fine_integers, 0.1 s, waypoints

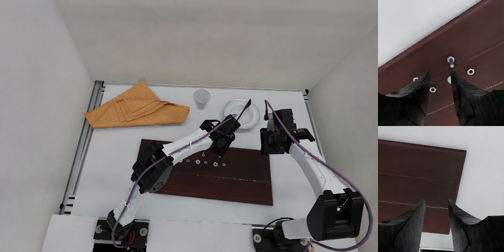R 316 -256 129, 41 7 -91, 8 -100 -4, 32. L 342 -65 58, 36 -23 -91, -54 -84 0, 33. Camera -102 37 995, 51 3 -86, 5 -100 0
31632,-25567,12939,-30173,-1137,-6516,3209,34232,-6544,5774,28307,-8344,6299,3269

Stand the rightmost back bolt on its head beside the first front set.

31873,-26509,13661,-30506,-1161,-6494,3180,34107,-7788,6142,28036,-9121,6133,3190
